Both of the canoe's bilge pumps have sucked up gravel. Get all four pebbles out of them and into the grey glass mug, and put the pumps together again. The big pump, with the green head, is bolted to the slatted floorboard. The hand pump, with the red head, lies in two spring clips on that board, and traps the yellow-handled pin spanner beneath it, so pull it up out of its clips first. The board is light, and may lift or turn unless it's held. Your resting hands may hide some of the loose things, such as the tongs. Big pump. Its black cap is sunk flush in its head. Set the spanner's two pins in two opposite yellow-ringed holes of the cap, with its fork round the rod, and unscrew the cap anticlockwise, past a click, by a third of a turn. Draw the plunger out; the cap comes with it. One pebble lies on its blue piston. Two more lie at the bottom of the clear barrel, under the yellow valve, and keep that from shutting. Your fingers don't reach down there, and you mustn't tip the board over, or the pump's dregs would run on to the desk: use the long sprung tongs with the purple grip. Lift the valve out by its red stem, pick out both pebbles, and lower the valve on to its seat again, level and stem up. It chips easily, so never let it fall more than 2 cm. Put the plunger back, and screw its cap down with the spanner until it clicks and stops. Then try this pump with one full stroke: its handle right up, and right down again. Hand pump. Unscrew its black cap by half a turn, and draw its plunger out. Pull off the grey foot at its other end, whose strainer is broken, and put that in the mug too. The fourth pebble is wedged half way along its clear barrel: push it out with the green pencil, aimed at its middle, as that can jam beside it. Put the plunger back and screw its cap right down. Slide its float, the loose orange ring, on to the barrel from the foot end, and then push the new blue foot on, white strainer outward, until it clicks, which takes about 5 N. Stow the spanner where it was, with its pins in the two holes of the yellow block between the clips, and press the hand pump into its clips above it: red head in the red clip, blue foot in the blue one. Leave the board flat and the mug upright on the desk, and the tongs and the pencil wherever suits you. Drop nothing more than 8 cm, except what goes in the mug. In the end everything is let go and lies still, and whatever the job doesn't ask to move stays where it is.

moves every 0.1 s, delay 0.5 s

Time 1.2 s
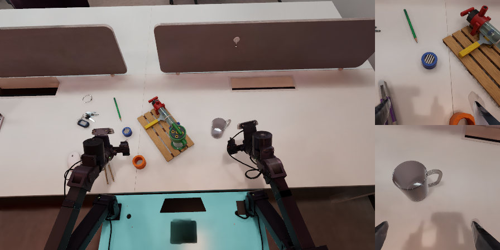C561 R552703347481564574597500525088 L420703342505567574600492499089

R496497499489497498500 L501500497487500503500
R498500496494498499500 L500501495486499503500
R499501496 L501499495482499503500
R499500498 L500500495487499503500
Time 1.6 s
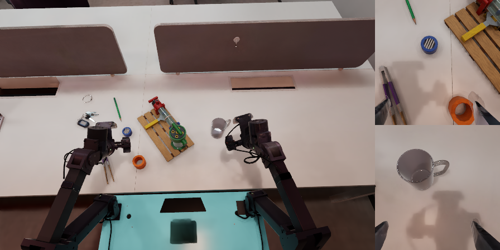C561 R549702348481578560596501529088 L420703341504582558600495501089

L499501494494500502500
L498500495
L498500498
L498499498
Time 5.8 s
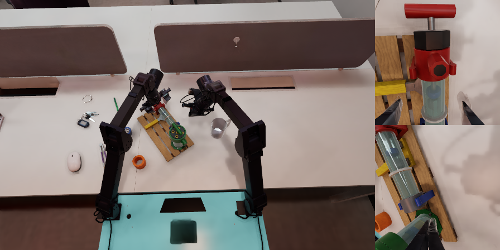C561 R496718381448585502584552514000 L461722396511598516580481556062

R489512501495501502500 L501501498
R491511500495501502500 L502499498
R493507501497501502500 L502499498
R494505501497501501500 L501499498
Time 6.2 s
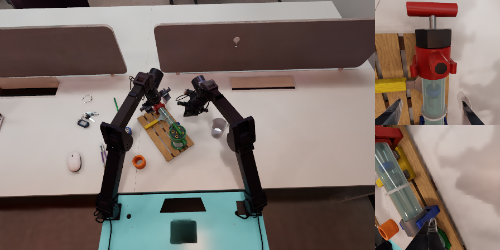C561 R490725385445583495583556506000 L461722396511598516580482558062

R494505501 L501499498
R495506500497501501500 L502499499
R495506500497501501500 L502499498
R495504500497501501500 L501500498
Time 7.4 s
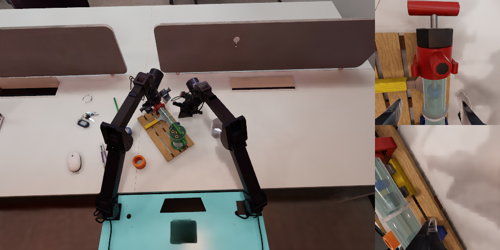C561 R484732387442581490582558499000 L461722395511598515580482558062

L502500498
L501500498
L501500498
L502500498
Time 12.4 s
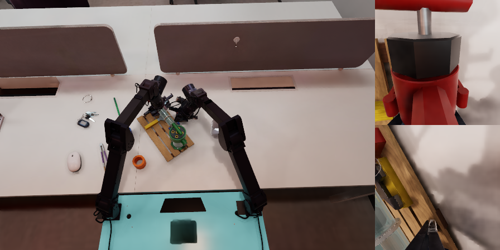C561 R477739384439578489579561499000 L462733397510599514580484558035

R502510501501500496500 L475472493503512501490
R502510500501500496500 L482470483506516500490
R502510501501500496500 L488475472506519500490
R502510501501500497500 L496482481506515499490
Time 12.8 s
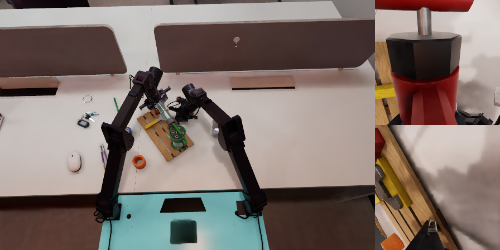C561 R477739384439578488579561498000 L459720398511598517583481553035

R502510500501500497500 L504488481507514498490
R502510501501500496500 L507494473506516499490
R502510501501500496500 L507492472505515499490
R509497501500500496500 L509491474507514498490
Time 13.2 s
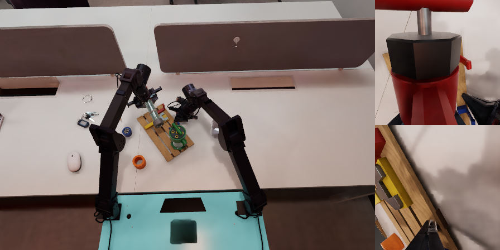C561 R477739384439578489579561499000 L449713392510598517590484540035

R515483503500500496500 L509495471507514498490
R518475503 L509495470506514498490
R525475503 L510494471506515498490
R531477502502500499500 L510495470506515498490
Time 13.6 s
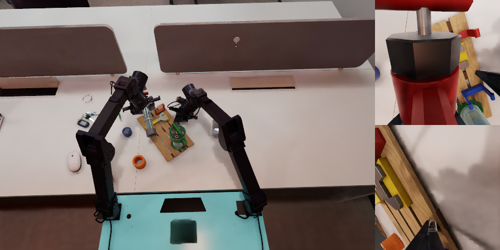C561 R477739384439578489579562499000 L448711381512598518596485522035

R532476503 L510496469505515498490
R532478502 L510497469505515498490
R533481500 L510497469506515498490
R532482500502498501500 L510497469506515498490
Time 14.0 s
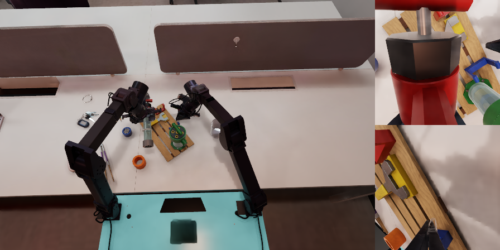C561 R482733385441580488581559498000 L451710369514597521599484505035

R533481500503498501500 L510496469505515498490
R533480500503498501500 L509497469505515499490
R533481500 L509498469505515499490
R519488499 L509498468505515499490
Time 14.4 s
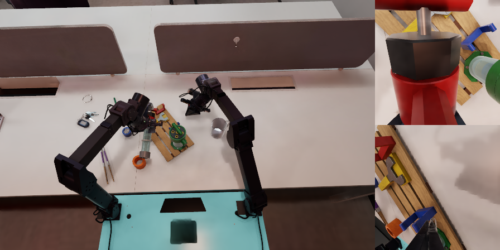C561 R494725387441581490581559498000 L453711357518596522598485486035

R507495498 L510499467505515499490
R498499498 L510499471505514499490
R498498499 L514501472504515499490
R499498499 L518503471504517500490
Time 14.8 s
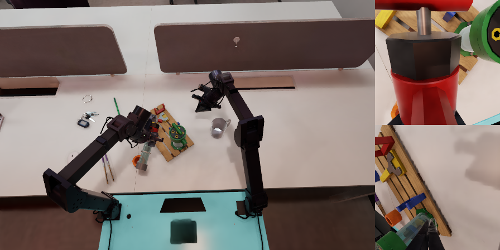C561 R507718388441580491580559500000 L456711343522595522593486467035

L516502478503513499490
L521504483502513500490
L527507484503515501490
L525506487502513501490
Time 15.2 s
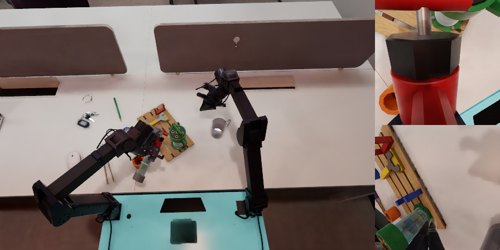C561 R511717388441580491580560500000 L460711330525595521586489449035

L527508492500512501490
L532510496500513503490
L534509497500513502490
L535509498500513501490
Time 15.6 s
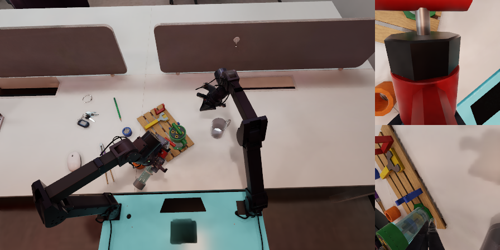C561 R511716388441580491580560500000 L467714321526595518573493432035

L537510498500514502490
L538511498499514502490
L538511498499514502490
L537512497499514502490
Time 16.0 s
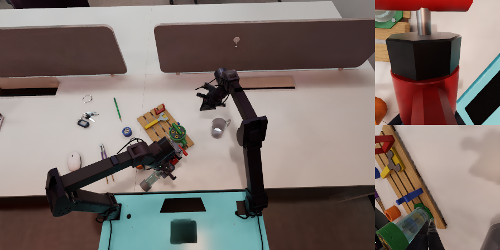C561 R511716388440580491580560501000 L476719318523597513563495422035

L536511496498514503490
L536511496498514503490
L535512496498515504490
L533512495498514504490
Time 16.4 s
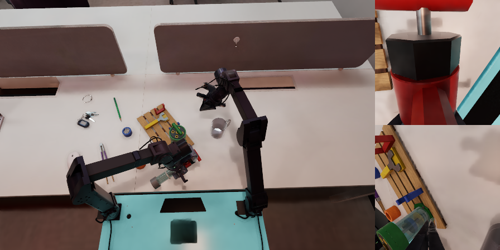C561 R511716388440580491580560501000 L488724318519598508550497413035

L529511494497513504490
L525509495497511503490
L521508495498510503490
L517505495498508502490
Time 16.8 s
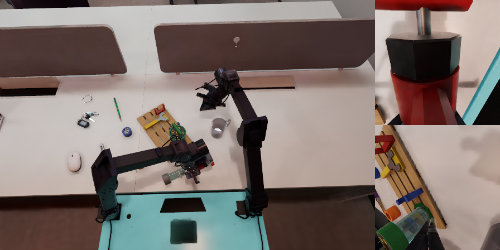C561 R511716388440580491580560501000 L502729318515599504534498406035

L514503495498507502490
L507500496498504501490
L503503496498503500490
L502504496
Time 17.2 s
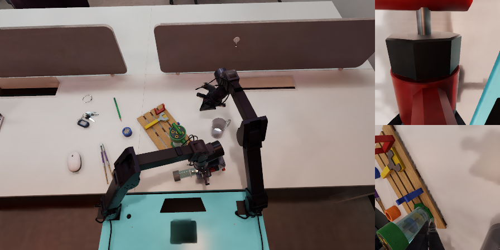C561 R511716388440580491580560501000 L513735318509600500520498402034

L504506496
L504506497
L504506496499502500490
L504506496
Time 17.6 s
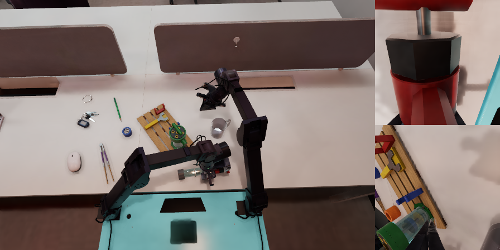C561 R511716388440580491580560501000 L517737318507600498514497401034

L504503496
L504499498
L503497498
L503497498
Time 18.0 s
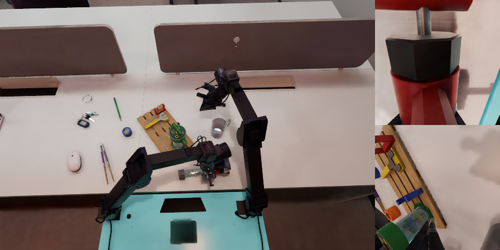C561 R511716388440580491580560501000 L517740318506600498513497401034

L502497498
L502497498
L502498498
L502498498
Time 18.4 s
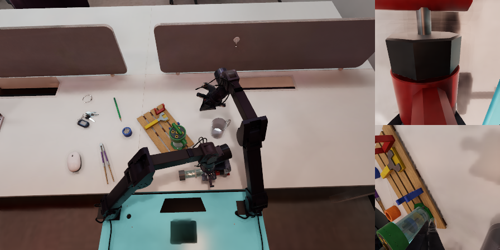C561 R511716388440580491580560501000 L518742318505600497512497401034

L502497498
L502497498
L502498498
L501498498
L502497498
L502497498
L502500498
L501504498
L502503498
L501501497
L501498498499501499532
L502498498499501499532
L502498498499500499527
L501499498499500499508
L501499497
L501499497
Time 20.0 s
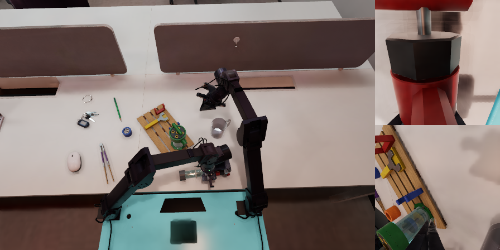C561 R511716388440580491580560501000 L518743318505600497512497401037

L500499497
L500499497
L500499497
L499477498
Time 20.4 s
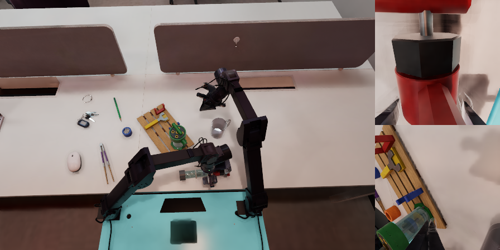C561 R511716388440580491580560501000 L518743318506600498511497401065

L498455498
L484445503499499498484
L469450508499498499484
L460458512498497500491
L457463515499496500500
L456466515499496499500
L456467518499496499500
L462477519498495499500
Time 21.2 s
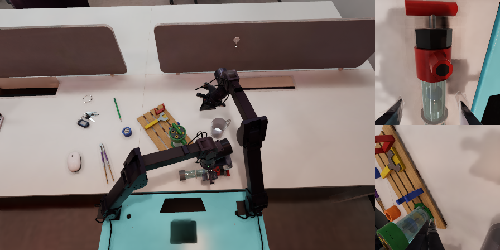C561 R511716388440580491580560501000 L516727318508600498512497401055

L467486518498495499500
L470490518499495499500
L471494521499494499500
L472497523499493499500
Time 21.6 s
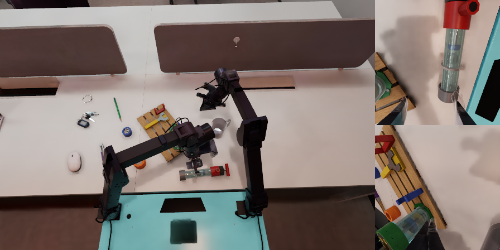C561 R511716388440580491580560501000 L500713325510599499519497402050

L474501523499493499500
L475502525500493499500
L477503526500493498500
L477505527500492498500
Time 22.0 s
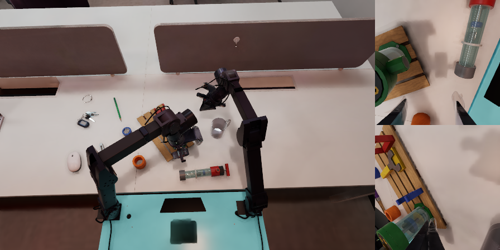C561 R511716388440580491580560501000 L485706335512599501528497404050

L478507528500493498500
L480508528501494498500
L482511529500494498500
L485515530500495498500
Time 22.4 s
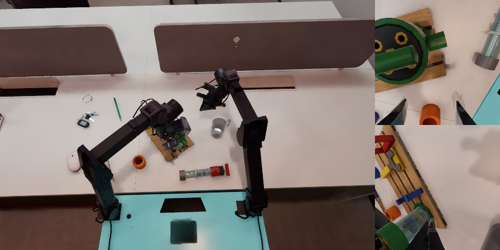C561 R511716388440580491580560501000 L476707343512599502537497407050

L487516531500495498500
L488515532501496498500
L490517532501497498500
L492518532501497497500
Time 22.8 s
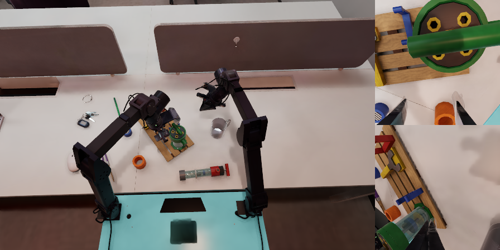C561 R511716388440580491580560501000 L466709354513599505547498412050

L495518529501498497500
L498511519
L499509516501500498500
L499509515501499498500
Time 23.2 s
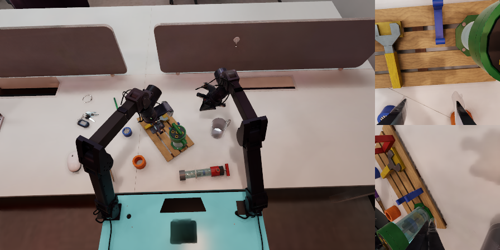C561 R511716388440580491580560501000 L459715366513599506554498416050

L499510515
L498508513
L500506510
L501505508500500498500
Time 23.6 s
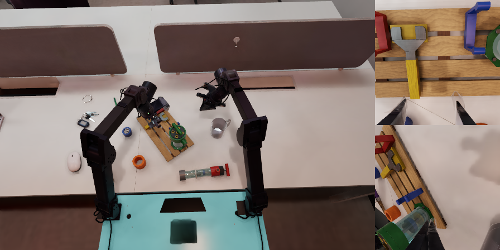C561 R511716388440580491580560501000 L455721376514599508557499418050

L501505507
L501505507
L501505507500500499500
L501504506
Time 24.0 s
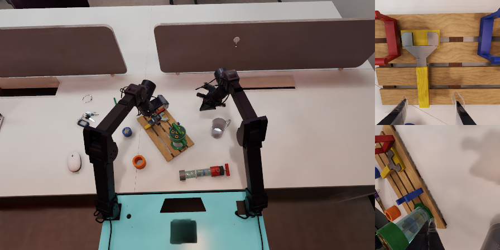C561 R511716388440580491580560501000 L454724380514599509558499418050

L501503504
L501501502
L502501501
hold
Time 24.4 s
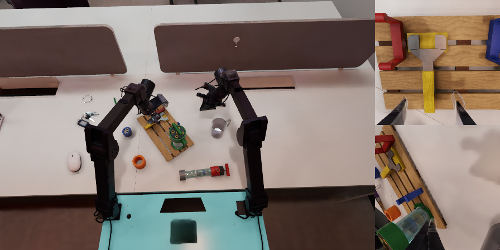C561 R511716388440580491580560501000 L453726383514599509558499419050

hold
hold
hold
hold
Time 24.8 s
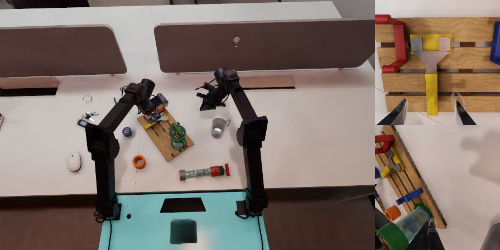C561 R511716388440580491580560501000 L453727384514599509558499419050

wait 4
L500511500
L499519500
L499522500
L500518501500499499500
L500515501
L500512500
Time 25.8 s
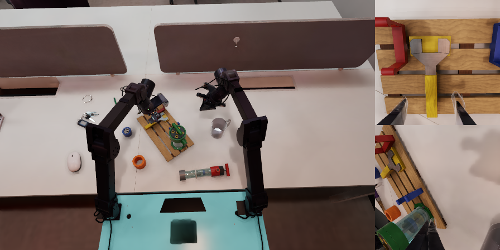C561 R511716388440580491580560501000 L454727384515598509558499419050

L500510500
L500508500
L500508499
L500509499
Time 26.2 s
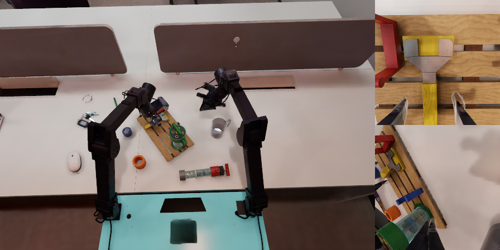C561 R511716388440580491580560501000 L454734384516598509558498419050

L500510499
L500507499
L500504499
hold
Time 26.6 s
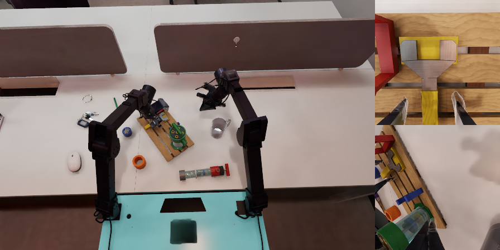C561 R511716388440580491580560501000 L454738385516598510558498419050

hold
L500501498
L500501498
hold
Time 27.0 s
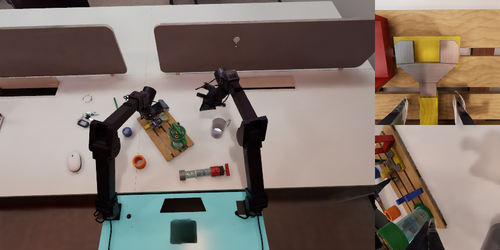C561 R511716388440580491580560501000 L454740385516598510558498419050

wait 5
L499500500500500500460
L499500500500500500460
L500500500500500500464
L500499500500500500482
L500499500500500500482
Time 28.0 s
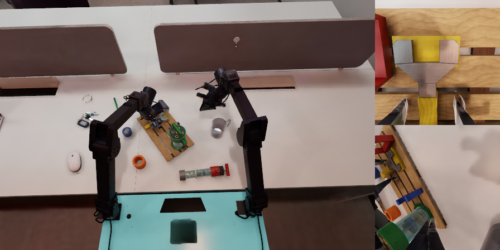C561 R511716388440580491580560501000 L454741385516598509559498419050

L500499500500500500482
L500488500
L500476500
L500465495501507501490
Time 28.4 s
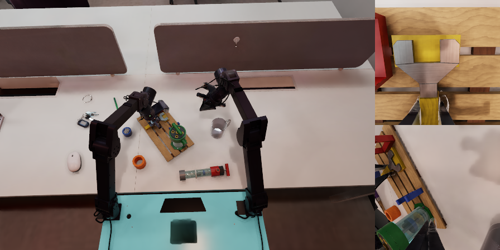C561 R511716388440580491580560501000 L453741384516598509559498419018

L500460489501513501490
L499471491501511500490
L501476488500514500490
L501475485500518501490
L501469481500522500490
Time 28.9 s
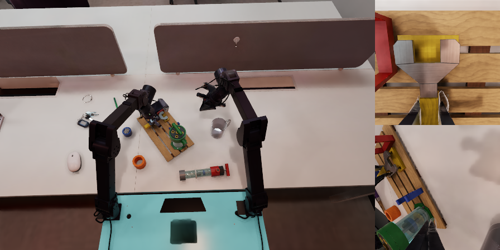C561 R511716388440580491580560501000 L453735384515598508557498418018

L502468479501523499490
L501473476500523500490
L502475475500523500490
L502479474501524499490
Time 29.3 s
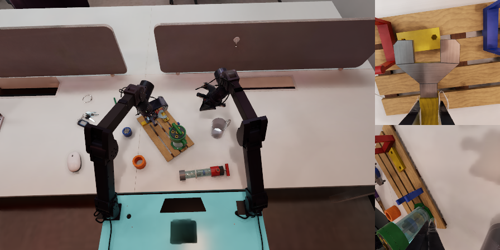C561 R511716388440580491580560501000 L453726381516599506545498411018

L502482473501524499490
R486506499 L507488475500520499490
R472511498499499500500 L512493477500516499490
R463514498 L514496479500513498490
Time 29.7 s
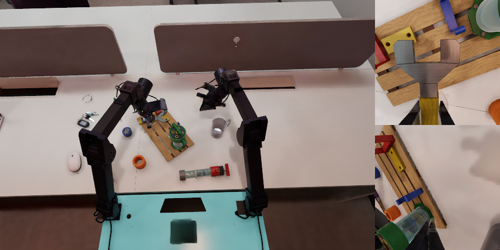C561 R511716388440580491580560501000 L454715372516599501517498401018

R463514499499499499500 L509496487500508498490
R465514500 L504497496500504499490
R466513500498500498500 L501498499
R469520500 L500498499
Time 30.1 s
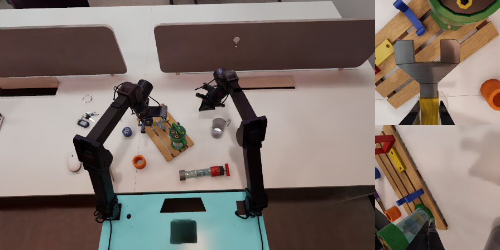C561 R508717387440580491580560501000 L456711364517599498494499400018

R474530499498502498500
R478533501498503498500
R480530503499503498500
R483527502
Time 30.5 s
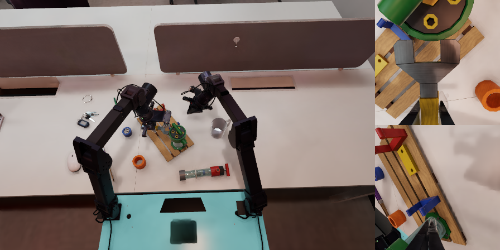C561 R493720386440579489580560503000 L459710360518598496485498401018

R488521501
R492519501
R494518501
R494517501
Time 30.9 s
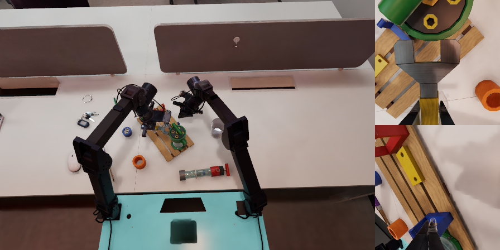C561 R483728384441580488580560501000 L459710360518598496485498401018

R495515501
R498511501
R500512502
R501513502
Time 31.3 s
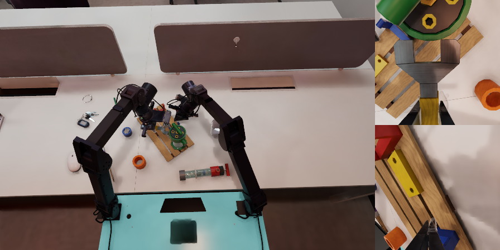C561 R478734384441580488580560501000 L459710360518598495484498401018

R501515501
R501515501
R501512502
R501511502
